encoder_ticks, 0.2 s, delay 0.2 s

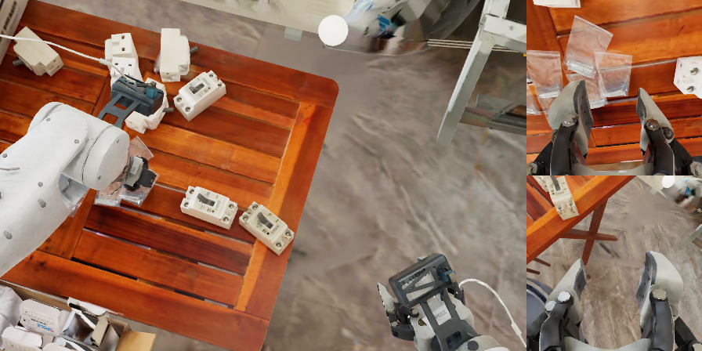R joints -42 -24 -2 -112 -30 11 7, 411 -114 118, 60 60 -53, 71 -71 0, 53. L joints 65 -57 -54 -79 45 12 -71, 471 295 53, 24 -3 -97, -13 -99 0, 46. Camera 157 -1 1104, 33 10 -94, 29 -96 0
1567,1773,2027,769,1708,2171,2126,53,2784,1405,1432,1145,2555,2182,1238,46

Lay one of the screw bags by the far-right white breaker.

1567,1773,2027,769,1708,2171,2126,54,2790,1376,1446,1200,2565,2178,1284,45
